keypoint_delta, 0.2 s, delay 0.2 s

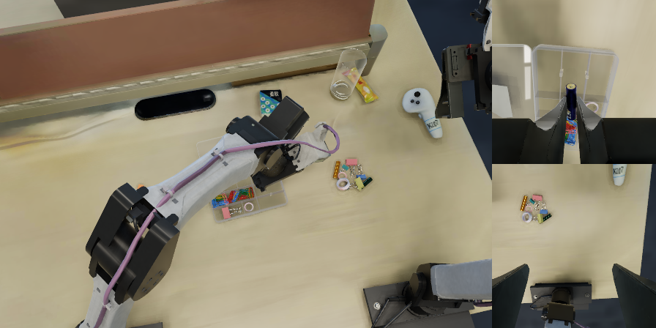R 355 551 328, -6 90 44, 99 0 13, 87. L 47 803 295, 30 95 12, 35 1 -94, 9. Camera 868, 0 92 38, 100 0 0

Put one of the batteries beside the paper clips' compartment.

R500500500500500500500500500 L509529500498500495508501479
